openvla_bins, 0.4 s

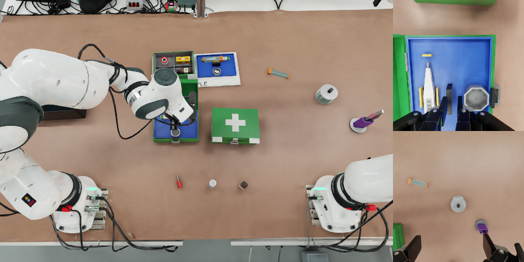R 614 -400 746, 2 43 90, 100 4 -5, 89. L -92 -38 1033, 1 36 93, 1 93 -36, 19. Camera 1034, -1 -35 -94

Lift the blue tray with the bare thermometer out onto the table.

128 128 128 128 128 128 255 129 131 124 124 127 127 54
